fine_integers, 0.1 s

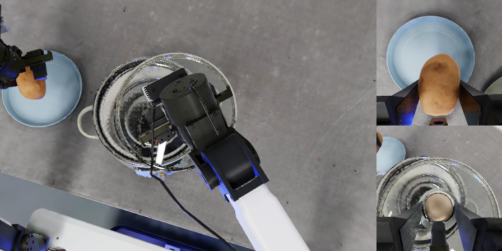R 360 73 222, 42 43 -80, 71 -70 -1, 45. L 350 408 100, 6 -5 -100, 51 -86 7, 51. Camera 208 2 799, 20 6 -98, 29 -96 0
35979,7307,22218,-25487,-10682,-8462,4534,34998,40836,10012,29677,8162,753,5095

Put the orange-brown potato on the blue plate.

35847,10487,21832,-25195,-11485,-8278,0,35145,41507,6318,29692,7932,443,938
